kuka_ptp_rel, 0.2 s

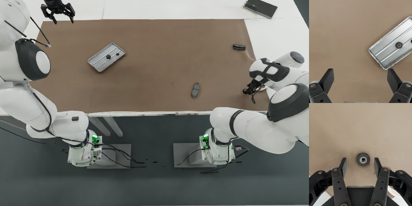R joints -12 -30 -34 -165 -11 139 -87, 269 -605 38, 9 12 -99, 80 -60 0, 56. L joints 2 1 -1 -98 1 98 -1, 563 463 292, -1 3 -100, 9 -100 -3, 87. Camera -238 -21 957, 42 -1 -91, -2 -100 0

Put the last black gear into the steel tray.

R: PTP_REL {A1 0.32, A2 0.82, A3 -0.34, A4 -0.12, A5 0.29, A6 0.89, A7 -0.32}
R: GRIP(56.0)
